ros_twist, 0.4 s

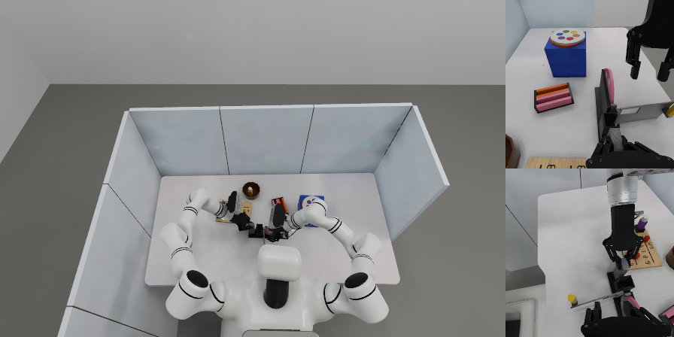R 322 -3 150, 8 47 -88, 98 -18 -1, 40. L 388 88 88, -2 -65 -76, -100 3 0, 16. Camera -181 45 1381, 57 3 -82, 2 -100 -2

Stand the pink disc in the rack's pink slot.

right_twist: {linear: {x: 0.096, y: -0.061, z: -0.013}, angular: {x: 0.06, y: -0.01, z: 0.30}}
right_gripper: {position: 0.042}
left_twist: {linear: {x: 0.000, y: 0.000, z: 0.000}, angular: {x: 0.00, y: 0.00, z: 0.00}}
left_gripper: {position: 0.000}
